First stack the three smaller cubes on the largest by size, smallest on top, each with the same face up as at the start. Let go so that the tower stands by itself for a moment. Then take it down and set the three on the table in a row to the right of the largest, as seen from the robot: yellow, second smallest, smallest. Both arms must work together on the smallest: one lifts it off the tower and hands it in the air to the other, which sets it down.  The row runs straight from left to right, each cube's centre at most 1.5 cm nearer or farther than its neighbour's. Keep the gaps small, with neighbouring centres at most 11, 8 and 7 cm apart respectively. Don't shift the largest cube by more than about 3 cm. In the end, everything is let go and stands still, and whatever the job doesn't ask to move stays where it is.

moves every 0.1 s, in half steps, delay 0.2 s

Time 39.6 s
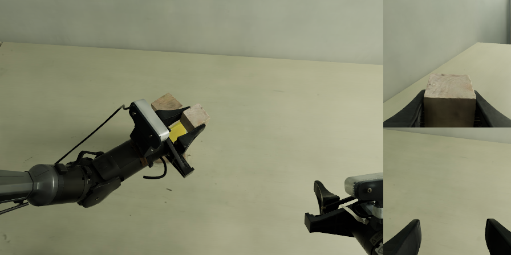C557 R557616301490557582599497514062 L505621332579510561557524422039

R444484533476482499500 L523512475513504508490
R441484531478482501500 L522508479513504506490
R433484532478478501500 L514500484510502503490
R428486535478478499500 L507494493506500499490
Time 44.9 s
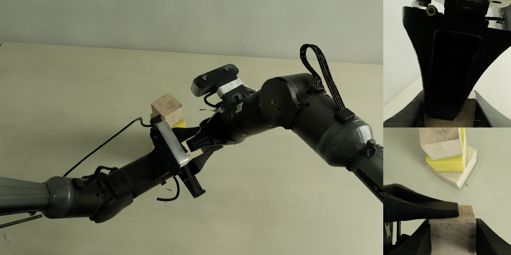C557 R508624326461587531581516556039 L510625326581512558551535422039

R502504500
R502504500
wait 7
L500498500500500498528
L500498500500500498528
L502498500500500498523
R496488500 L500506498
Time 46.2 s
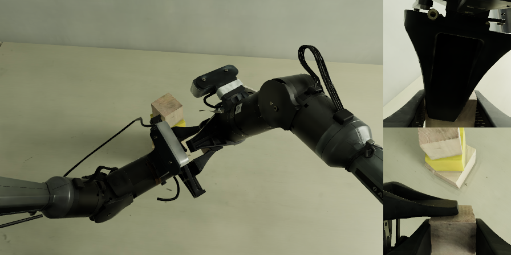C557 R508626326463588530581515556039 L510624326581510558552534422061

R494482503503500506490 L498510498
R494482503503500506490 L498510498
R494482501 L498510500
R516488516 L478508487
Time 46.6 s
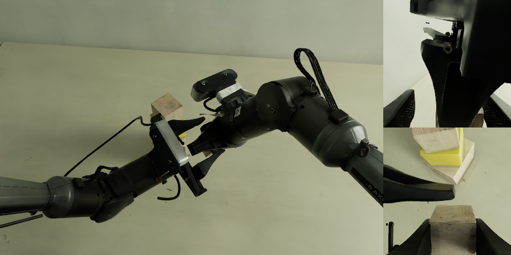C557 R508627326463588530581515556039 L510623326581509558552534422065

R538496532 L460508471
R553522536498512496490 L449506466491498505500
R555548534491522493490 L450502468485496506500
R545558525489524491490 L459502477483494506500
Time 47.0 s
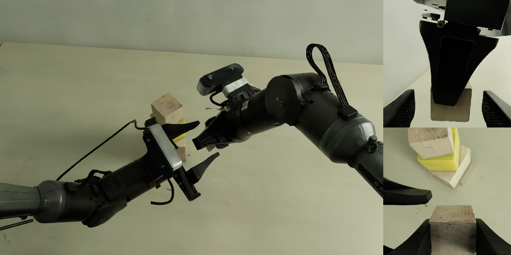C557 R512625330462587532582515556039 L505623323581511558552534421065

R549570524487528490490 L464508488475490509517
R552576526484534488490 L466512498467488512517
R547568522487530490490 L470514502469490512508
R549570522485532490490 L473510507467488510500
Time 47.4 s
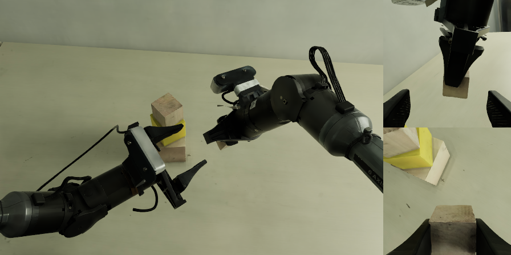C557 R519634333470590531589514543039 L499622320578520560555527421081

R551574524483534490490 L472504516467486510500
R547568520485532492490 L474502519471486508500
R547570520485534492490 L475504523469486508500
R549572522483534494490 L475504525465486510500
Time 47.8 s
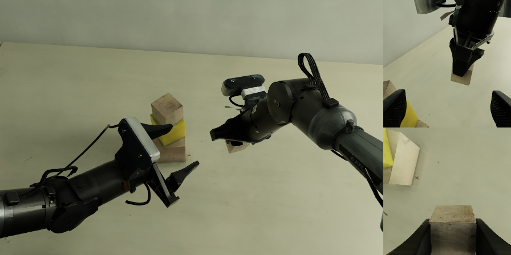C557 R526644337480594527596513526039 L495622321573534560558516420081

R545564519485530494490 L479502523469488510500
R547566520485532494490 L477502525469490512500
R548566526485534494490 L475502529467490514500
R541556525487530496490 L479500527471492514500
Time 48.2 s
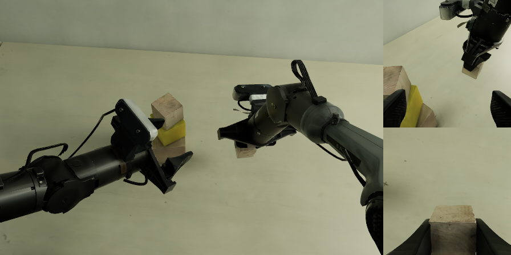C557 R532655339487597522599511509039 L492622324566547558563505423081

R539552521490526497490 L478502531472498522500
R537548520492522497490 L476506537471502530500
R528534515494514499490 L473508546466502536500
R519520508498508498490 L471512546464502539500
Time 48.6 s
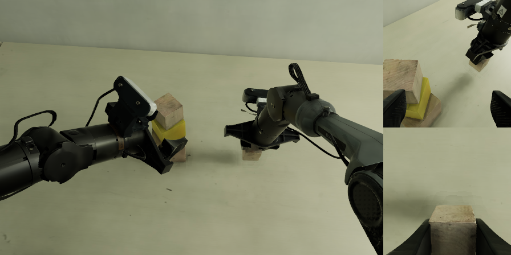C557 R537663342491598516599510493039 L489620330560561552566500425081

R511508505 L476516531475502529500
R506506503 L477516527477502527500
R508506501 L481514527479500527500
R508506501 L480512531479500527500
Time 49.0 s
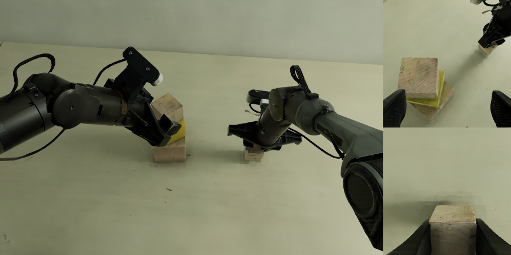C557 R539665343492598516599510490039 L486619336550576542565499424081

R508506501 L481512523482500520500
R506506499 L482512518486500516500
R504504500 L484512518488500514500
L486510518490500515500
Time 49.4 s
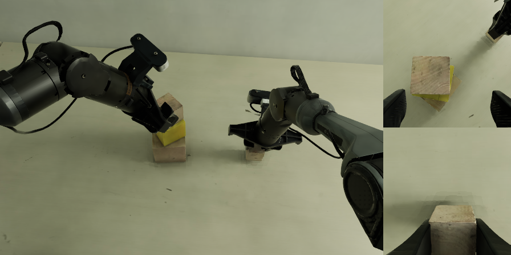C557 R540666344492598516599509490039 L485619340542584535565499424081

L484510520490500515500
L484512520490500515500
L484512518490498513500
L485512512493498509500
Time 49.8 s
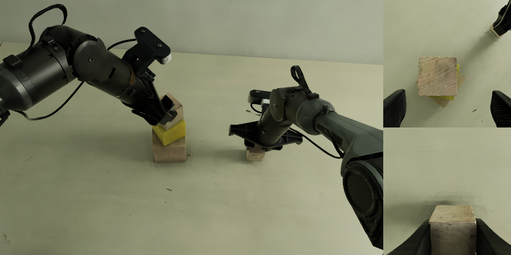C557 R540666344493598516599509490039 L484619343537588531565499424081

L487512506495498507500
L488512503497498504500
L490512503497498504500
L490512503497498504500
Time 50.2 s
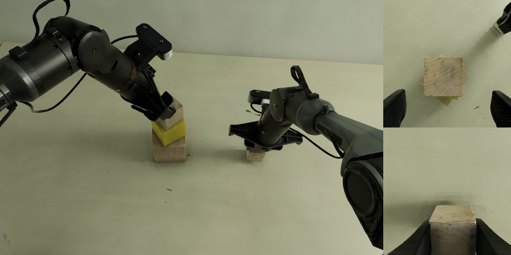C557 R540666344493598516599509490039 L483619344535589529565499424081

L490512503497500504500
L490510503
L494506503
hold
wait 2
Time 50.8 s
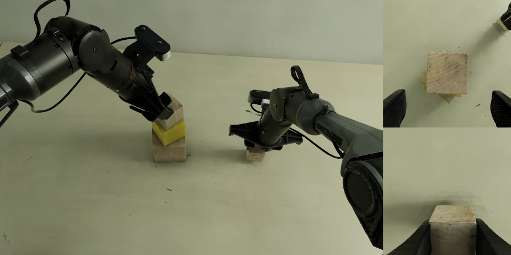C557 R540666344493598516599509490039 L482620344534590528566499425081

hold
hold
hold
hold
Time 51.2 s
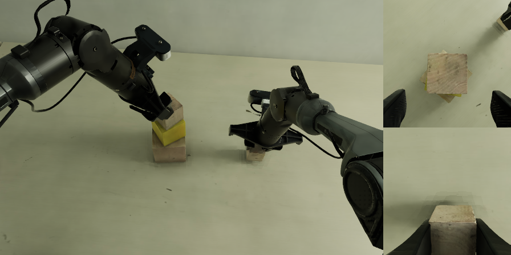C557 R540666344493598516599509490039 L482620344534590528565499424081

R500504502492500497490 L507520507
R500506504485500494490 L514538514
R501506506483498492490 L521554522
R498504502485498494490 L525564523
R498502500492498497490 L527558521
R496500500 L526550517
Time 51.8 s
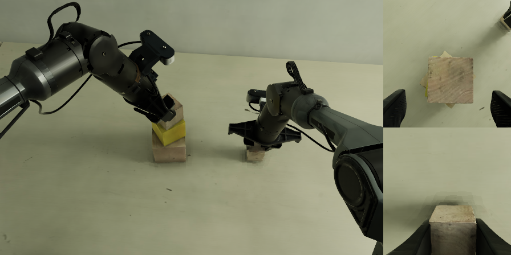C557 R540668345496600508599505489039 L484627347532591528566500424081

R496498500 L524536511
R494496501 L523526505
R494496501 L518516500
R494496501 L514508498
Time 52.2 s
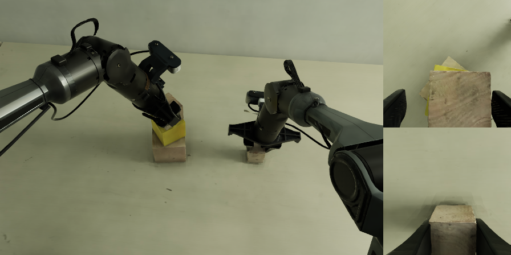C557 R541669344496600507599504489039 L485634350532591528566500425081

R496496502 L512504497
R494496503 L511502495
R496494500500500500533 L511502495500500498460
R496496500500500500533 L511502495500500496460
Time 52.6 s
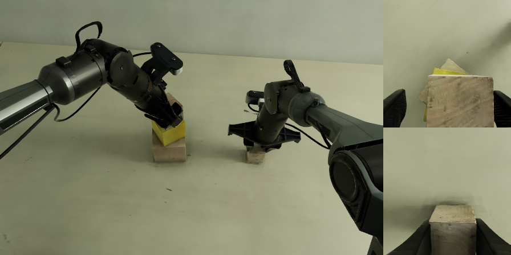C557 R540669345496600507599504489039 L486635350532591528566500424081

R498498500500500500527 L510502497500500498460
R500498500500500500507 L504502500500500498460
L502502498500500498460
L502502498500500500460
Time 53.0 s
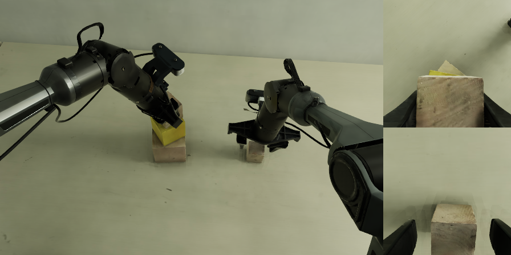C557 R540668345496600507599505489071 L487635350533590528565500424049

hold
R500474498500500496500 L504480500500500498490
R500450496499500492500 L508456503502502498490
R511428489501500492500 L533446506503512496490
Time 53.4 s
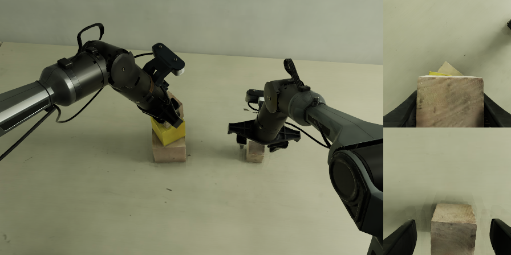C557 R541668345497600507599504489071 L487635350533590529565500424049

R522418485503500494500 L554444510507522491490
R528426484505500493500 L557452507507526491490
R542434481513502494500 L563476500505528493490
R558440479522504495500 L568494496503530496490
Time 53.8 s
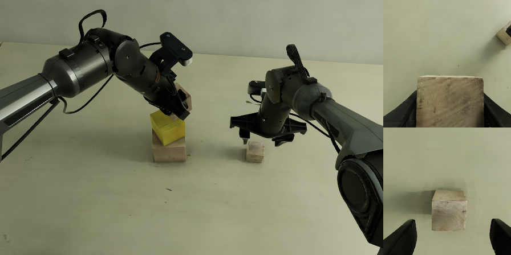C557 R542656343501600508599500490071 L495628352540588528559499419049

R569446473528506497500 L572504493504532498490
R551466486522504497500 L550502494502522498490
R551466488524504497500 L546508494502522500490
R557462485526502497500 L550516494502524500490
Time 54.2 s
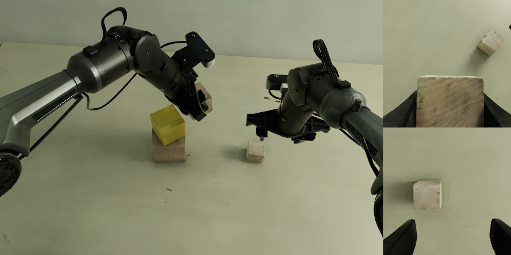C557 R551646339504598519599499487071 L506630351545587522545499411049

R566452480530504496500 L557526491502530500490
R549466488524502497500 L541518491500524500490
R549464488524502497500 L537522489500524502490
R555460485528500497500 L537528491500526502490
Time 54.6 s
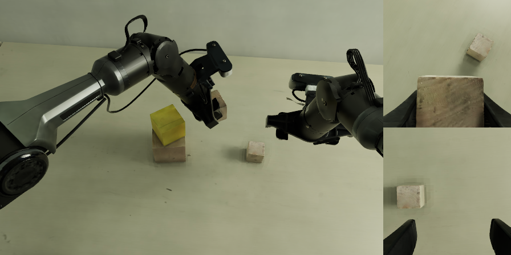C557 R559639335506595531599500484071 L514636350547587515533499406049

R566452482532502494500 L543538491500530502490
R549464488524500495500 L531526490500522502490
R547464490522502495500 L527534489500524502490
R551460488524502495500 L527544489500528504490
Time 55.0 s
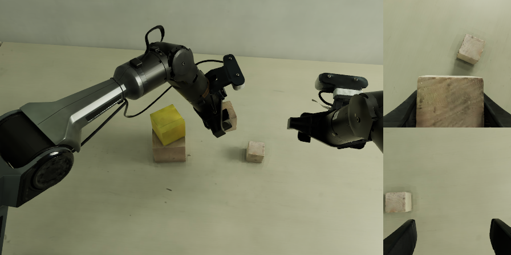C557 R568632332508589544598500482071 L520644349548588508520498402049

R551460486526502497500 L527546489500530504490
R539464489522500497500 L521548487500530504490
R528472495516500498500 L515542488500526504490
R520478498512500499500 L509532493500522502490
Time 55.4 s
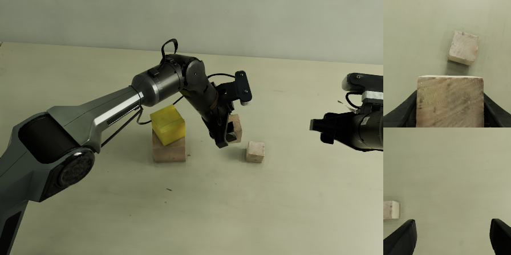C557 R576626330511584554598499481071 L524654347546589501506497400049

R516482498510500499500 L507522495500518502490
R512486501508500501500 L505512495500516500490
R508492501 L503506496502512500490
R504496503 L503502496502510500490
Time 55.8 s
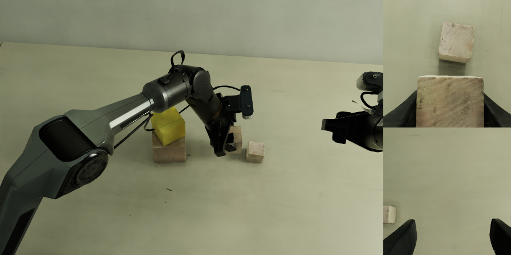C557 R579623329512581557598499481071 L525662346544590496496497400049

R502498504 L502502498500508500490
R502498504 L502504498500506500490
R502498504 L502504498
R502498504 L502502500502506500490
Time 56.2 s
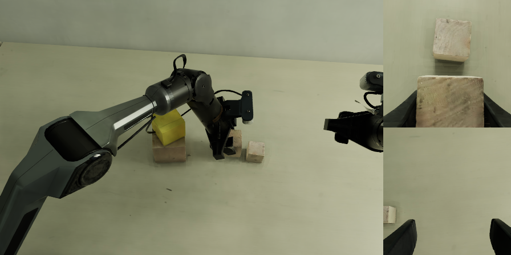C557 R579623329511581557598500481071 L525665345543590494493497400049

hold
L502494502
L502490502
L502488504
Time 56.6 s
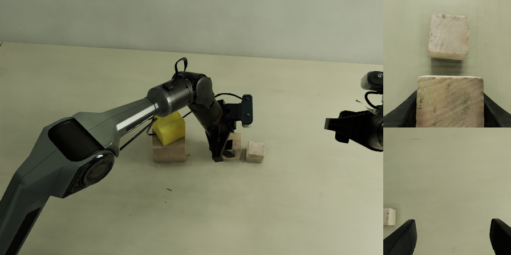C557 R579623329511580559598500481071 L525666344543590493491497400049

L502488504
L502488502
L500492502
L500494500
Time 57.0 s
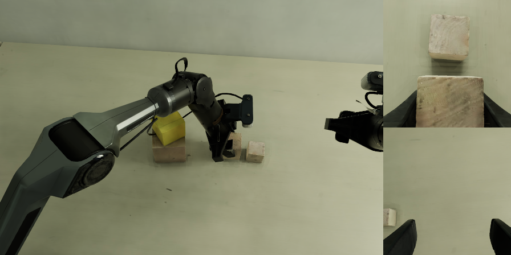C557 R579623329511580559598501481071 L526666345543590493490497401049

L500494500
L498496500
hold
hold
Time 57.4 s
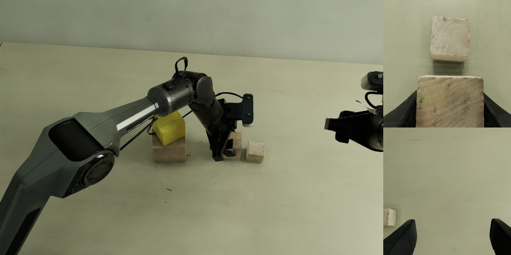C557 R579623329511580559598501481071 L526665345544590494490498401049

hold
L506504497
L510510497
L510518499
L510526497
L507530495
L506528499
L504524501
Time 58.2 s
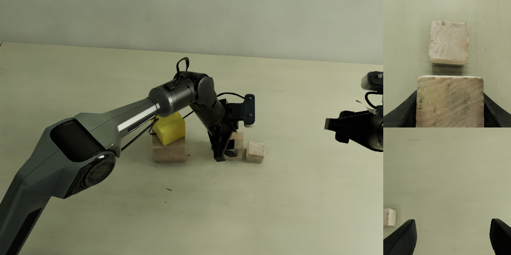C557 R579623329511580559598501481071 L527666344543590493489498401049

L502522504
L502520504
L502520502
L500518502
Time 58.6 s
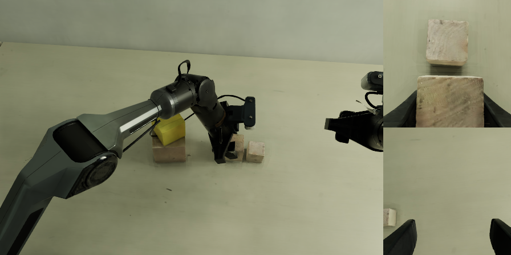C557 R579623329511580559598501481071 L527667344544590493489498401049

L500518502
L500516500498498502534
L500512498498500502534
L500506498500500500527
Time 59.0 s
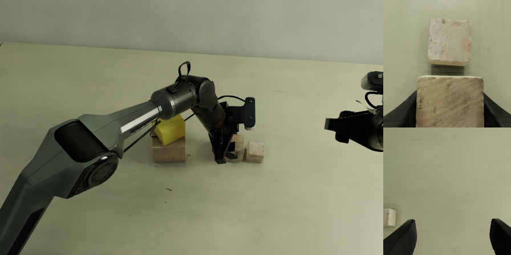C557 R579623329511580559598501481071 L527669345544590493490498401054

L500500500500500500507
hold
hold
hold
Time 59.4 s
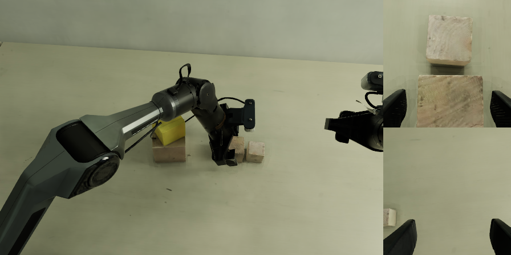C557 R579623329511580559598501481071 L527670344543590493490498401081

L494478501
L490456501
L480422500
L472392501500500496500
L459378507501486492511
L447378511501472490511
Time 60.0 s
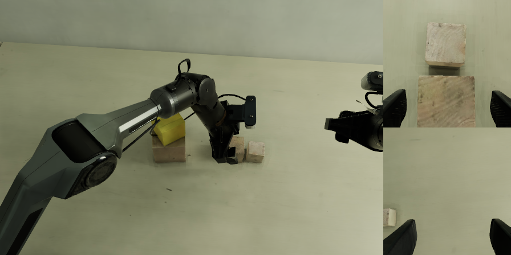C557 R579623329511580559598501481071 L527661343544589492489497401081

L433392508499460490505
L425404509501456490500
L419424510501456492500
L417440510501460494500
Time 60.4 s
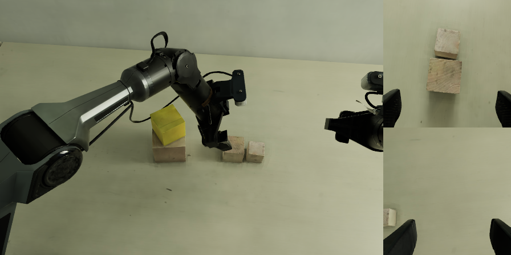C557 R579623329511580559598501481071 L517642344549587500505497400091

L425454509501466496500
L421468510502466502500
L415476511503466506500
L417482510501468506500
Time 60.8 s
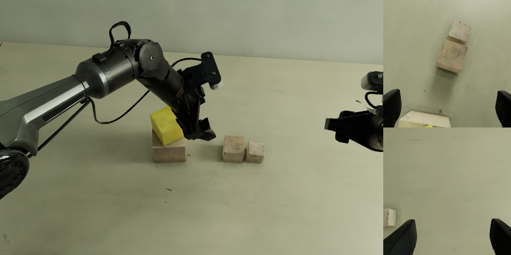C557 R579623329511580559598501481071 L505634344550586510525497403091

L423488512499472508500
L433494510499476510500
L443498509498478512500
L450500506497482510500
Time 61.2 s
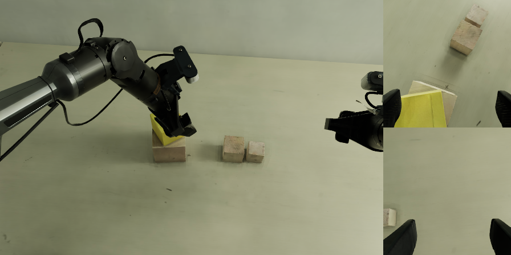C557 R579623329511580559598501481071 L494631344545588517539497408091

L458500503497486508500
L462504503495490511500
L466506502496492513500
L468506502494494513500
